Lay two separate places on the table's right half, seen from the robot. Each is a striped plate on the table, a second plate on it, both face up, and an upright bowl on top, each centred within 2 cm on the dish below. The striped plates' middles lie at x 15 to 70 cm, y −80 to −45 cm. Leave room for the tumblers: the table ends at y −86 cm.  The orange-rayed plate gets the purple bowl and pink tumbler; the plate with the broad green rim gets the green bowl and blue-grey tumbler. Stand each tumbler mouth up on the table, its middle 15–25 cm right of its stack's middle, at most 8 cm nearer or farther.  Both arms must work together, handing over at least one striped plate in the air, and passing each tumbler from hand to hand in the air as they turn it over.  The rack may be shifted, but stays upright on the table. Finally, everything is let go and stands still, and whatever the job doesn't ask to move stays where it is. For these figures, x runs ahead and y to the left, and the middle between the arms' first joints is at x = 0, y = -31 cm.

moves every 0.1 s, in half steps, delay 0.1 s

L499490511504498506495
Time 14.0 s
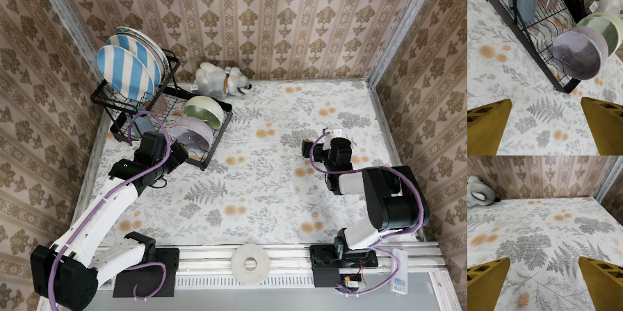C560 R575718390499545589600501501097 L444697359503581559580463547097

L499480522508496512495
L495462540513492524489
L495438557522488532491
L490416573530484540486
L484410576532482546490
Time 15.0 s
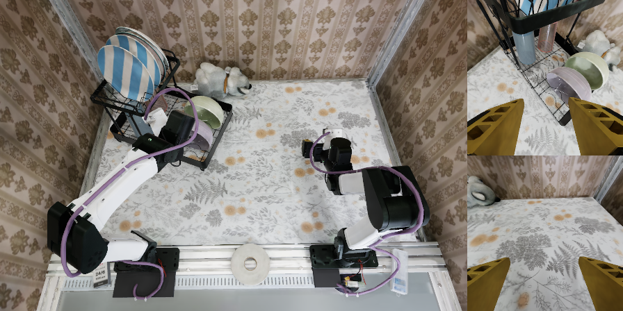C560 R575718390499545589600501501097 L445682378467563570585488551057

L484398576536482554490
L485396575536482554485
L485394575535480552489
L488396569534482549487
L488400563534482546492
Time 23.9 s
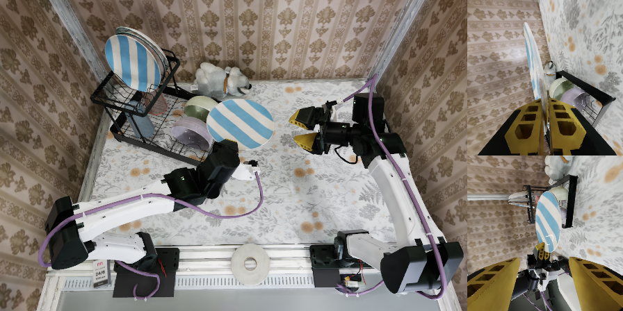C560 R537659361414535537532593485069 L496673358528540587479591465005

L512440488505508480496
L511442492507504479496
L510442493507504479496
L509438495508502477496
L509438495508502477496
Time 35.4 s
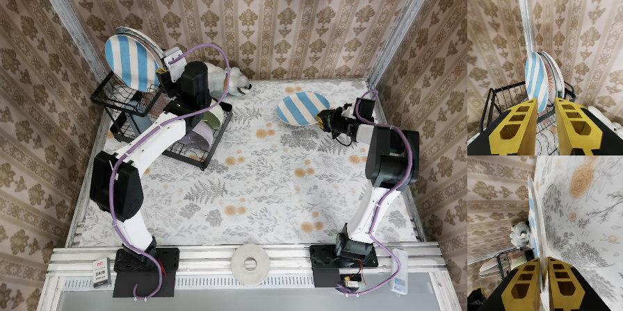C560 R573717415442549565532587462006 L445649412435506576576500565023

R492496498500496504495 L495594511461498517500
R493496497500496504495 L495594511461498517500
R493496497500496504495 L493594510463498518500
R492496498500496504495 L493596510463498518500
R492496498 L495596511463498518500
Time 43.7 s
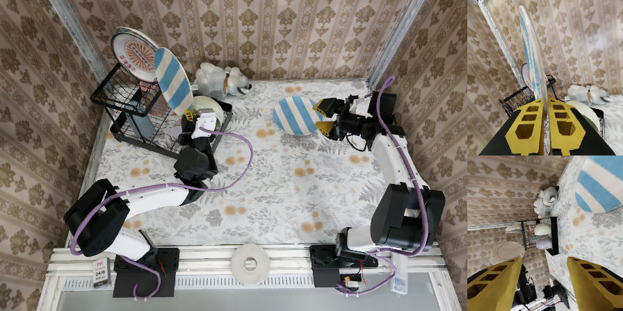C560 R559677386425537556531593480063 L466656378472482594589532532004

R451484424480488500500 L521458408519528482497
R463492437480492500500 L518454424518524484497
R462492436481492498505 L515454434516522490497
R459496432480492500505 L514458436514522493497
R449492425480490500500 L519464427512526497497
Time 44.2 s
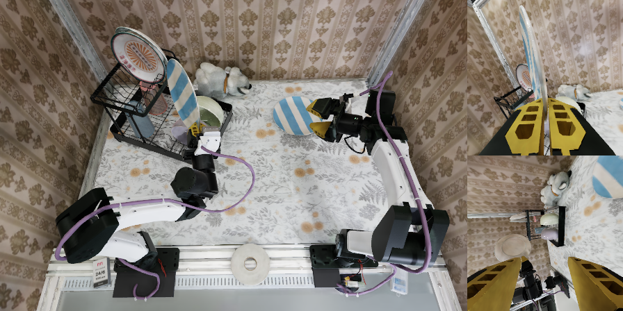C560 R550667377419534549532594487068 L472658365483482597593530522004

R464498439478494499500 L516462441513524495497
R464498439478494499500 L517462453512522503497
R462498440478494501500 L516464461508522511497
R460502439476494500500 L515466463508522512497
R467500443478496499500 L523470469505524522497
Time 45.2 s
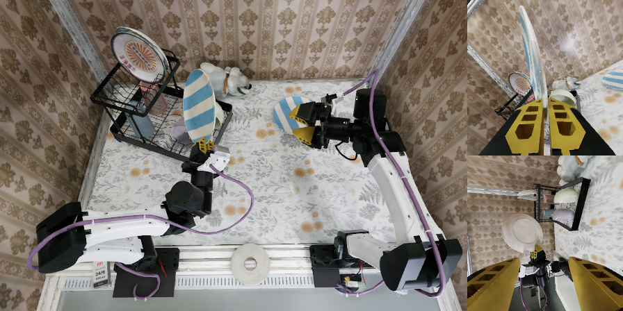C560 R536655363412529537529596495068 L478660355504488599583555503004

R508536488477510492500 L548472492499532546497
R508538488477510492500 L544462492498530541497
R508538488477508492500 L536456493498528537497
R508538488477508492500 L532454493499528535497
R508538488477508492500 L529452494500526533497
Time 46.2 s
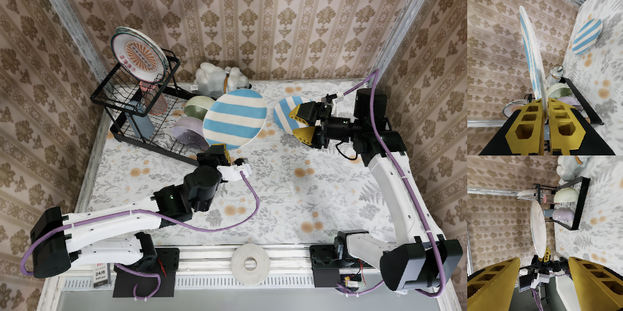C560 R536655363412529537529596494068 L491668355530520593523593473004

R508538488479508493500 L528458497499520530497
R507538490480508491500 L525460498501518527497
R506534492482508492500 L521454499502514519497
R505530494485506493500 L517448501504512515497
R504526495487504494500 L519442502505512513497
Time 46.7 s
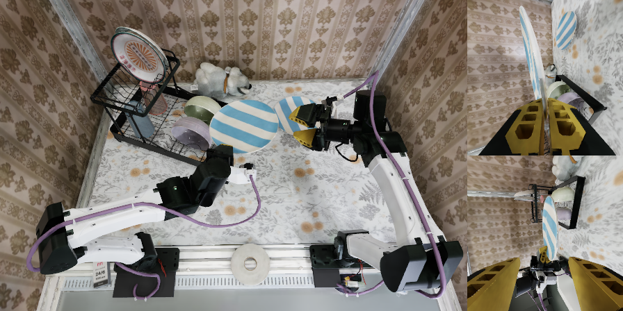C560 R536656362413532537530595490068 L495672355532535588493593465004

R504522495489504495500 L516438503506510505497
R503522495488504497500 L516438503507508499497
R503520495491504496500 L514440504508506497497
R503520495491504496500 L511436505510504493497
R503520495491502496500 L511432505510502487497
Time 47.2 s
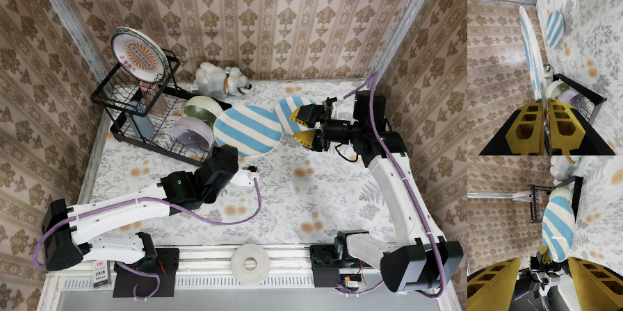C560 R536657362413533538531595489068 L496673354531542585479590463004

R504520497490502498500 L508430506513502482497
R504522497490502498500 L508428506512500479497
R502520496490502498500 L510428507513500477497
R502520496490502498500 L510426507513500477497
R504522497490502498500 L510426507513500477497
R504522497490502498500 L510426507513500477497
R504520497490502498500 L510426507513498477497
R502520496490502498500 L507426508513498477497
R502520496490502498500 L507426508513498477497
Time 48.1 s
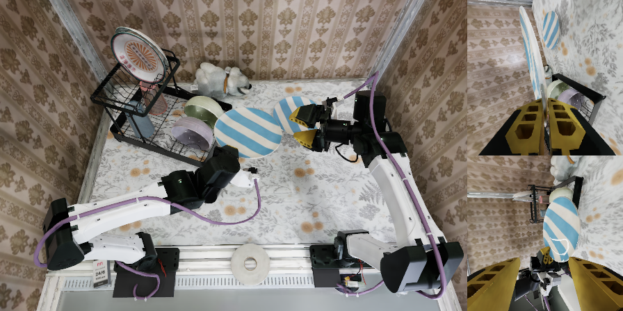C560 R536657362413533538531595489068 L496674354531544584476589462004

R502522496490502498500 L509424509514498475497
R504522497490502498500 L509424509514498475497
R500500500500500500500 L500500500500500500497
hold
L500496500
L502480501504500491497
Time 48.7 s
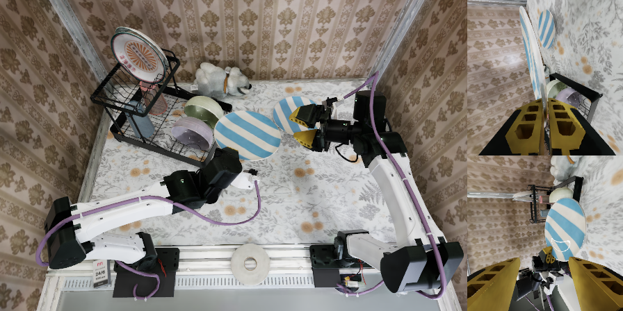C560 R536657362413533538531595489068 L496677354529548583471587460004

L503466504507498485497
L505462504509498485497
L503470504508498488497
L501486503503498495497
L501496503501500498497
L501492503
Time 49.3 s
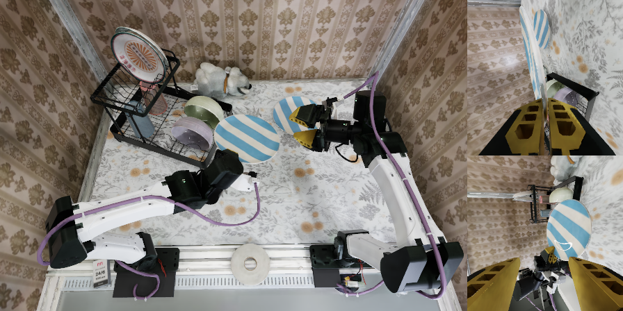C560 R536657362413533538531595489068 L495680353528551582468585458004

L503480504504498491497
L503470504508498488497
L504466506509498486497
L504466506509498486497
L504466506509498486497
L505466504509498486497
L504466506509498486497
L504466506509498486497
L504466506509498486497
L504466506509498486497
L504466506509498486497
L504466506509498486497
L504466506509498486497
L505468504509498486497
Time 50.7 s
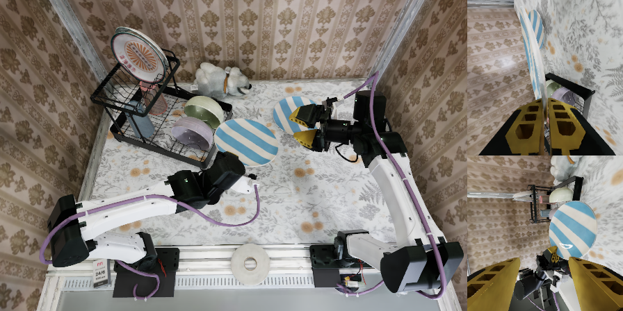C560 R536657362413533538531595489068 L495682353527553580465583457004

L503470504508498488497
L501476503506498492497
L499484502504498495497
L497486501
L497486501
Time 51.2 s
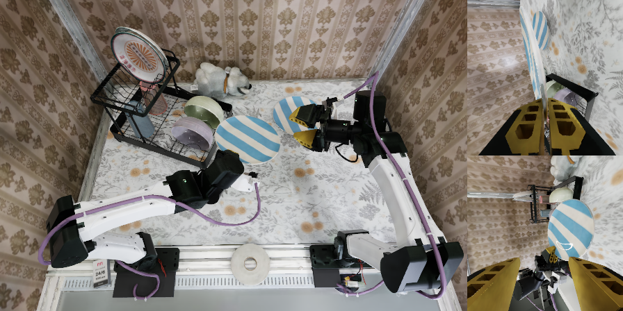C560 R536657362413533538531595489068 L496680353529551581468585458004

L497486501
L497486501
L497486501
L497488501
L499490502
L499492502
L502494501
L502496501
L502496501
L502496501
L502496501
L502496501
L502496501
L502496501
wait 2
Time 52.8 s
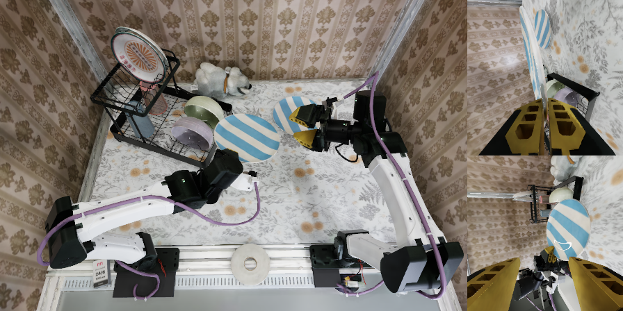C560 R536657362413533538531595489068 L496678353528549582470586459004

hold
R499520497496500503500
R498538495491500505500
R495566491484502510500
R493580490482502514500
R493562492487500514500
R487554494491498515500
R485554495492498518500
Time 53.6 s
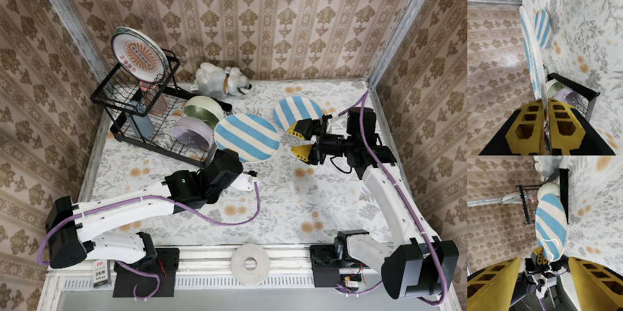C560 R536672360413533536525594476068 L496678353528549582470586459004

R485552493492498516500
R473546501493498515495
R458532509499498513495
R446528517502498510492
R447530528499502506494
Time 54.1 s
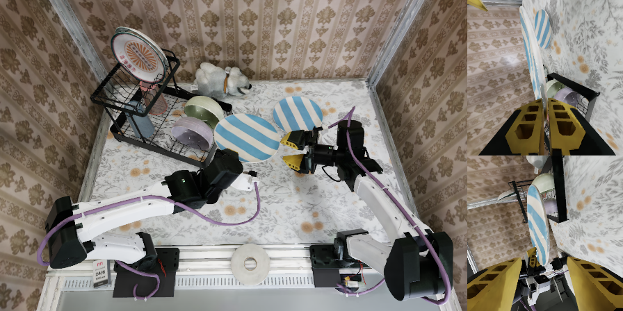C560 R529682358409528531519594471061 L496678353528549582470586459004

R456522537501506503493
R463518538502508501500
R479514530502510501500
R492510523502508501500
R500508520502508501460
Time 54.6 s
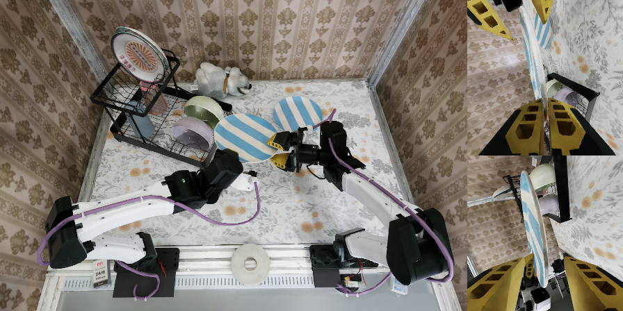C560 R522684361409527531518594471055 L496678353528549582470586459004

R502512514501506498460
R501516512499506497465
R501516512499504497485
R500516509498504499495 L502504496
R501518507499502497495 L502506496
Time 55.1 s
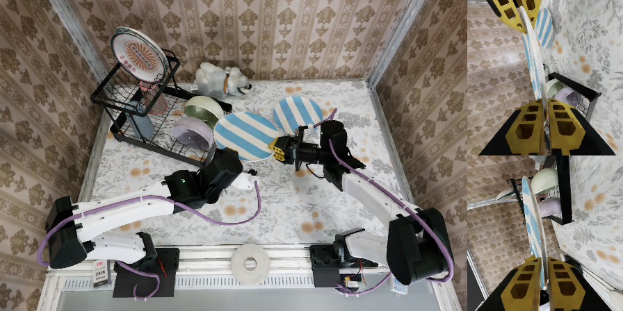C560 R522683362409526533516594471006 L495678354528548583472587459004

R501518507499502497495 L501506498
R501518507 L501506498
R501518507 L501506498
R501510507 L502510496
R501502507 L501516498
R499494506 L501522498
R501488507 L501530498
R501488507 L502530496498502504537
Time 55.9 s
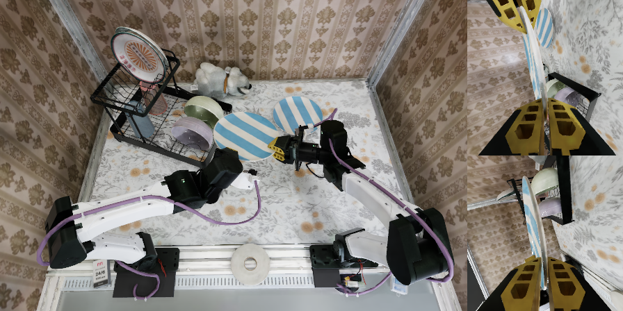C560 R522683362409526533516594470006 L495677354528548583473587459004

R500492504 L500532496498502504537
R501498503 L497534496497502507524
R498484508509500500496 L493544492492504512500
R498484508511500501496 L493544492492504512500
R498484508511500501496 L493544492492504512500
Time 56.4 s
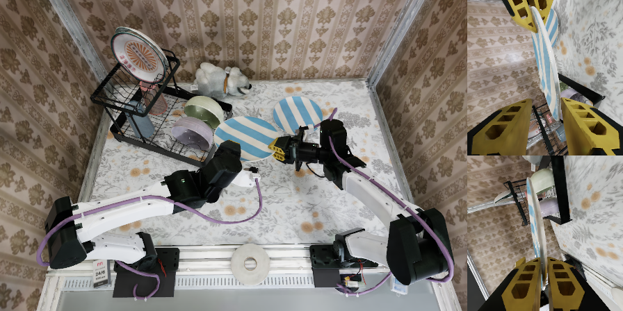C560 R523684362410529533517592466005 L496675355529545585476589461040

R498484508511500501496 L487534472492504512500
R498484508511500501496 L481522451492504512500
R498484508511500501496 L464508454495496502500
R498484508512500499496 L448502465497488492500
R515492505512502497496 L437510502499476484500
R532500502511504496496 L439530527498472481500
R556508498511506494496 L449556538494474484500
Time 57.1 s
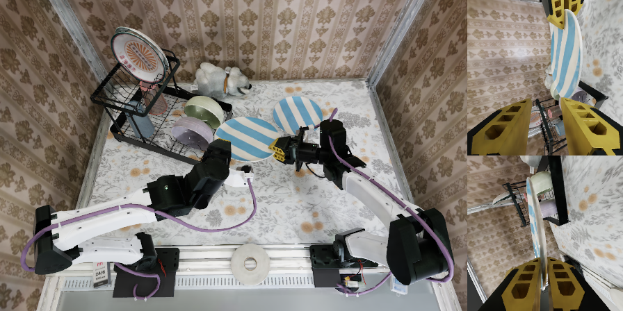C560 R523685362411531534519592466005 L491664351531534589493594467040

R574516493511510494496 L456564543492476485500
R568516486511506496496 L470558532492484488500
R564520477509502495496 L473552529493486486500
R564522472509498495496 L476552528493486486500
R566526471509498495496 L475554530492486485500
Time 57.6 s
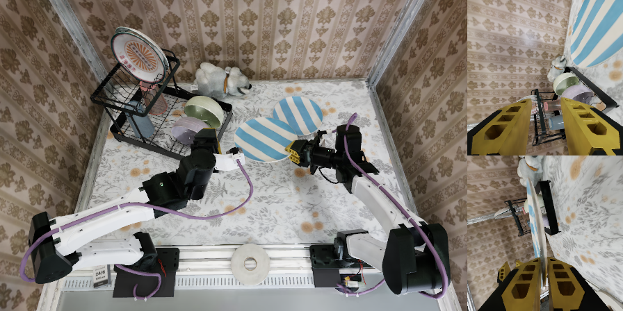C560 R538690363418536545522591466005 L483662360521524595516595472040

R569528470507498494496 L474556532492486483500
R565532469506498496496 L476558533492486483500
R563532465506496496496 L479562532490488484500
R559534463507496499496 L480560533490488484500
R556534464507494499496 L483564536490488484500
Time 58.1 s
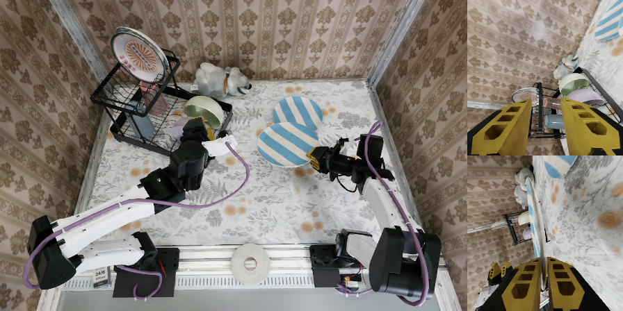C560 R556698362427543553527589465005 L477657367512514598539590482040

R552536465506494501496 L485570537489488486500
R551542466503494504496 L488578541486488487500
R548544467502494505496 L488580541486488487500
R546540468504496506496 L487578542487488485500
R545534470506496507496 L484574548487486481500
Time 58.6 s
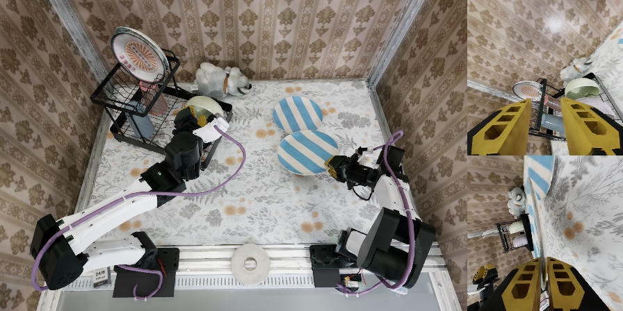C560 R572708359436550558534586463005 L471654375502507600557582493040

R545528475509498509496 L482572553489484477500
R529516480508496512496 L489570543488490483500
R518504486509496513496 L489562548490488478500
R513496491511496514496 L485554555493486472500
R505488494509498518496 L480554568494480466494
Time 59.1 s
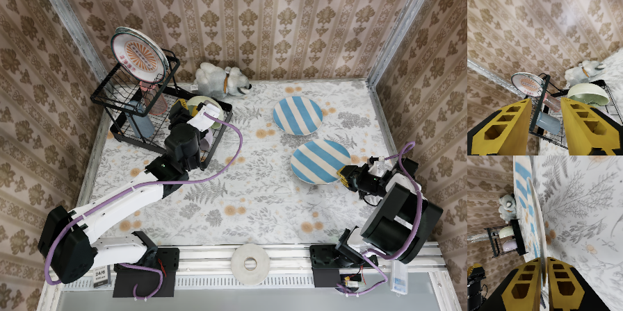C560 R584717356442555560540584463005 L464654384489503599574567506040

R494484495508498521496 L475556572495478464494
R482478496507496523496 L476556570495478463494
R480476495504498524496 L473556571496480461500
R480476495503498526496 L475558572494480460495
R480476495503500528496 L474562574494480460500
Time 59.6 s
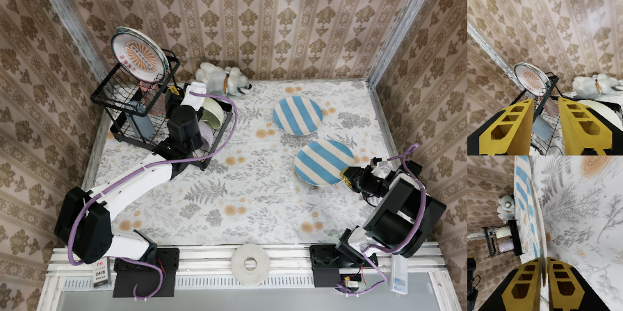C560 R586718356442555561543583466005 L457652395473500596586545524032

R479476497503500528496 L474566574493478459495
R479476497501500527496 L474574574492478461500
R480476495501500527496 L476580570488480464500
R480476495501500527496 L479590565482484472500
R480476495501500527496 L485598555476488480500
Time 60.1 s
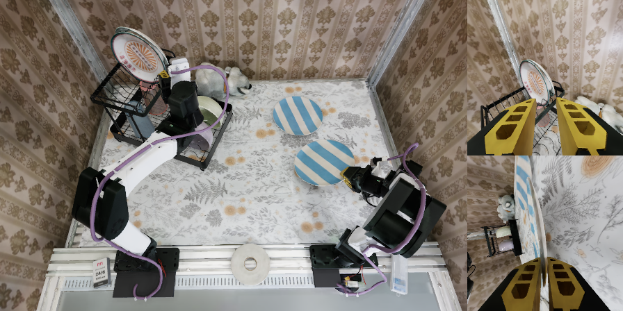C560 R586718356442555561544583466005 L450647408457498590590511543027

R480476495503500528496 L489604548472490485495
R480478495503500528496 L493606543469494490495
R479478497503500528496 L495608540468496494500
R479476497501502527496 L497608536466496497500
R479476497501502527496 L500608533467498500500
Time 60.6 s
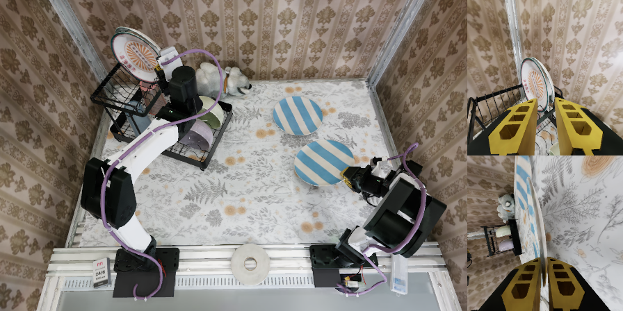C560 R586718356442555560544583466005 L446645414449501586586492551023

R479476497501502527496 L500610533466498502500
R480476495501502527496 L498610532466500502500
R480476495501502527496 L498608532464498501500
R480476495501502527496 L503606528464500505500
R479476497501502527496 L507606523464502507500
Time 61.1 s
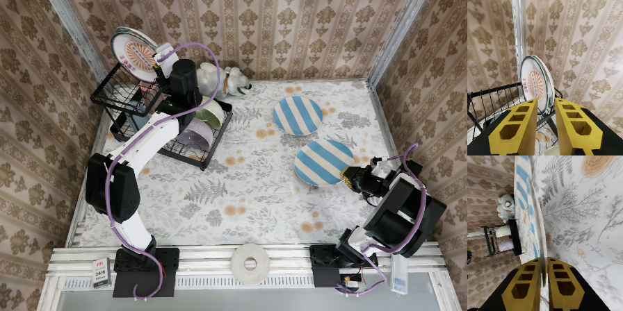C560 R586718356442555560544583466005 L444645417446504584583484554023

R479476497501502527496 L507610519462504511500
R481476498503502528496 L507610519461506513500
R481476498503500526496 L507608519461506513500
R481476498503500526496 L509606519463506514500
R481476498503500526496 L509606518463506514500
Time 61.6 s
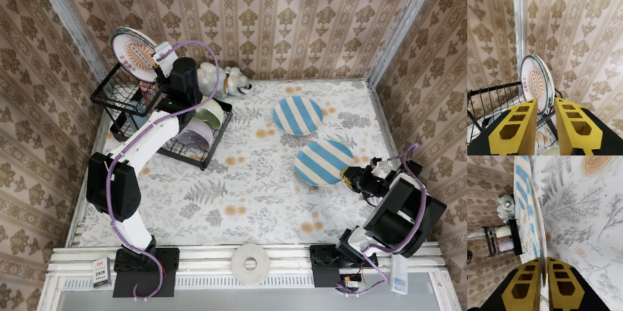C560 R586718355442555560543583465005 L443646418445505584582482555023

R481476498503500526496 L509604518463506514500
R483476499503500526496 L509604518463506514500
R483476499504500524496 L509606518463506514500
R482476500504500524496 L509604518463506514500
R482476500504500524496 L509604518463506514500
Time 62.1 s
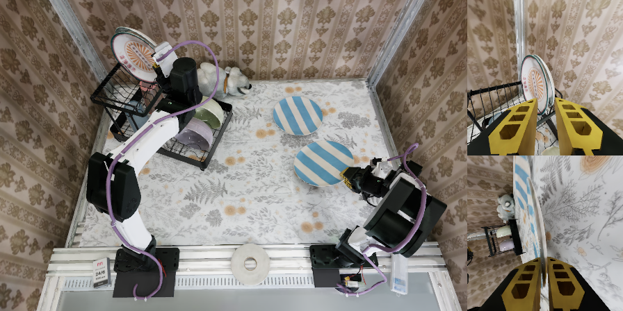C560 R586718355442555560542583465005 L443646418445505584582482555023

R482476500504500524496 L509604518463506514500
R482476500504500524496 L509604518463506514500
R482476500504500524496 L509606518463506514500
R482476500504500524496 L508598515465506514500
R485476500505500522496 L505578509471506511500
R487480500505500518496 L504562502474506508500
R488484501505500513496 L504558502476506509500
